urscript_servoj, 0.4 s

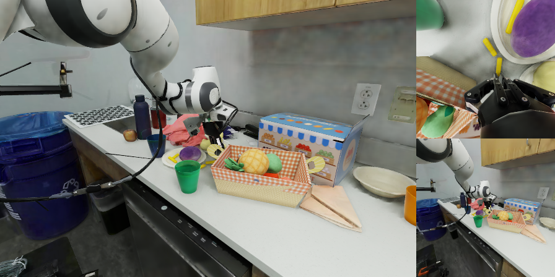R joints 9 42 7 -90 -17 138 56, 707 172 18, 12 -7 -99, 50 87 0, 11. Camera 175 -345 403, 63 68 -38, 73 -68 -2
servoj([0.1626, 0.7341, 0.1196, -1.5697, -0.2889, 2.4023, 0.9715])
rq_move(223)

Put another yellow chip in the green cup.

servoj([0.2222, 0.5940, 0.0949, -1.6074, -0.3260, 2.3172, 1.0588])
rq_move(255)
